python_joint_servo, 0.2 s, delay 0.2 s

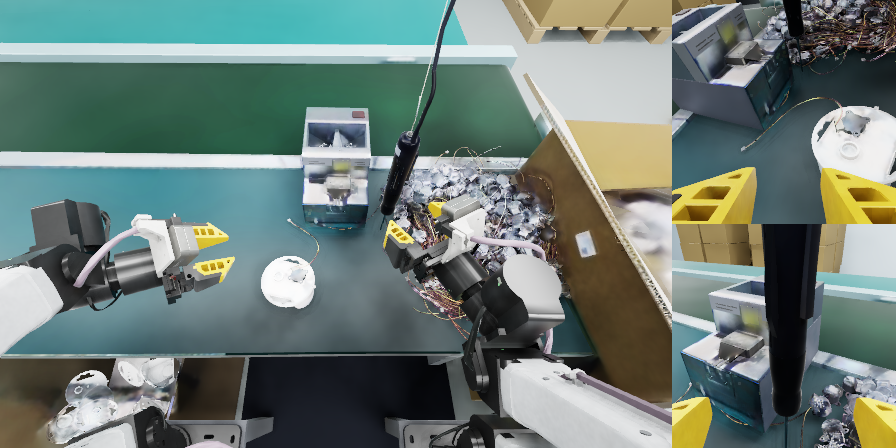R joints 0 71 5 61 -27 -2, 312 -142 151, 89 46 -7, 46 -89 -1, 71. L joints 20 76 35 -30 70 82, 265 154 135, 43 -84 -33, -90 -39 -20, 32. Camera 62 -17 555, 51 -1 -86, 0 -100 1
right.servo_j([0.003, 1.245, 0.092, 1.068, -0.466, -0.036])
right.gripper.move(0.071)
left.servo_j([0.356, 1.332, 0.611, -0.523, 1.222, 1.435])
left.gripper.move(0.032)

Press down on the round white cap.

right.servo_j([0.012, 1.245, 0.091, 1.074, -0.455, -0.031])
left.servo_j([0.278, 1.341, 0.479, -0.195, 1.247, 1.189])
